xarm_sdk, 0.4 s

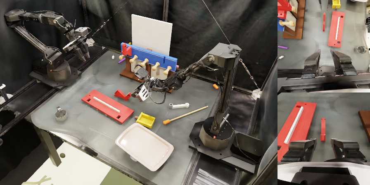R 45 -25 77, 0 82 -57, 100 1 1, 32. L 31 262 207, 5 -58 -82, -99 -11 2, 30. Camera -682 -461 855, 64 36 -68, 49 -87 0
right.set_servo_cartesian([44.7, -25.0, 77.0, 179.0, -55.2, 91.4])
right.set_gripper_position(453)
left.set_servo_cartesian([31.3, 262.1, 207.1, 178.5, -35.2, -82.9])
left.set_gripper_position(423)

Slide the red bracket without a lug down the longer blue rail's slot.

right.set_servo_cartesian([44.5, -19.5, 70.2, 179.0, -55.2, 91.4])
right.set_gripper_position(472)
left.set_servo_cartesian([31.4, 261.7, 206.4, 178.8, -35.1, -83.3])
left.set_gripper_position(435)
